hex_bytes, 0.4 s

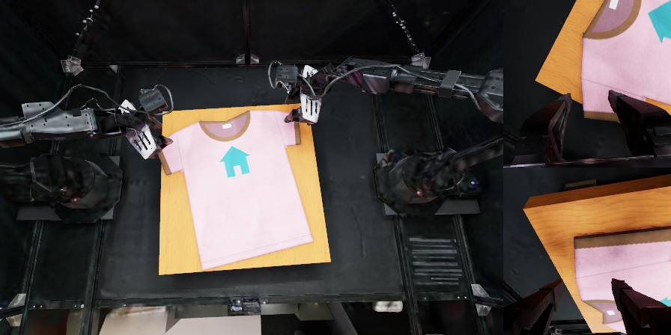R 107 714 390, -49 87 4, -9 -1 -100, 47. L -226 696 310, 44 85 29, 56 -1 -83, 47. Camera 840, 1 95 30, 100 -1 0

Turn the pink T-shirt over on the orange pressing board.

8037F88058137FA7FD2BF7FE7F87F68008008002B3
